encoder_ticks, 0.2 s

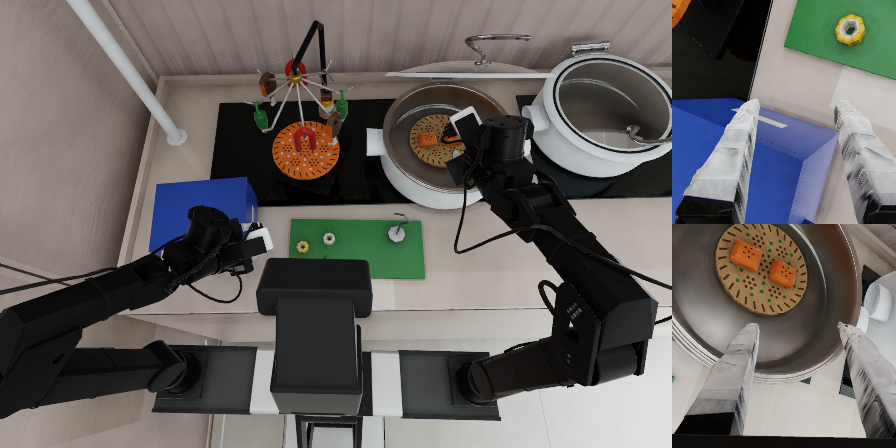R joints 15 89 -78 18 -16 -24, 413 -271 256, 81 -4 -59, 29 -84 45, 53. L joints -39 78 -40 3 3 43, 254 147 147, 54 -42 -73, -84 -30 -45, 47. Camera 9 -31 844, 37 2 -93, 3 -100 -1
2223,3062,1164,2258,1867,1769,53,1607,2931,1592,2085,2080,2542,47

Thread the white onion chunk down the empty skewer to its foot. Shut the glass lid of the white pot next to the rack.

2236,3028,1147,2273,1848,1707,52,1622,3002,1608,2017,2014,2521,46
